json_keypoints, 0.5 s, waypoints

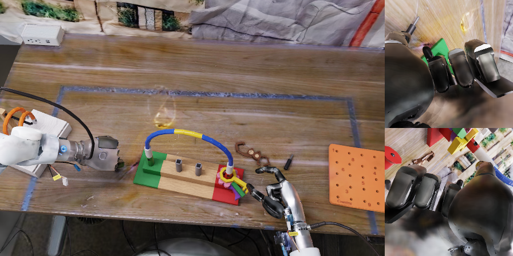R 423 -173 124, 49 86 -14, -87 50 0, 39, tips -3 -137 245, -3 -188 245, 9 -146 145, 33 -145 138, 48 -147 128. L 473 257 78, 49 11 -87, 21 -98 -1, 28, tips -37 150 231, -36 186 231, -13 155 133, 7 158 128, 24 168 121. Camera -8 -32 1105, 51 4 -86, 8 -100 0
{"right": {"points": [363.8, -275.6, 141.3, 448.5, -187.3, 124.3, 397.6, -158.0, 124.5], "thumb": [-3.3, -137.1, 244.8], "index": [-2.6, -187.5, 245.4], "middle": [9.0, -145.7, 144.6], "ring": [32.9, -145.4, 137.7], "little": [48.2, -147.3, 128.2]}, "left": {"points": [413.9, 244.0, 182.3, 477.5, 233.4, 78.3, 467.6, 280.4, 78.6], "thumb": [-36.7, 150.1, 231.4], "index": [-35.9, 186.5, 230.8], "middle": [-13.0, 155.2, 133.2], "ring": [7.2, 158.4, 128.2], "little": [23.7, 168.3, 120.8]}}

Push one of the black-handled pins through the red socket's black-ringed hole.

{"right": {"points": [379.5, -289.3, 156.1, 460.4, -198.8, 130.6, 404.6, -172.2, 123.9], "thumb": [-3.2, -137.3, 244.8], "index": [-2.5, -187.3, 245.4]}, "left": {"points": [413.6, 232.4, 149.3, 477.3, 220.6, 45.1, 466.8, 270.1, 45.4], "thumb": [-36.7, 150.2, 231.4], "index": [-35.8, 186.1, 230.7], "middle": [-12.9, 155.2, 133.3], "little": [23.7, 168.4, 120.8]}}
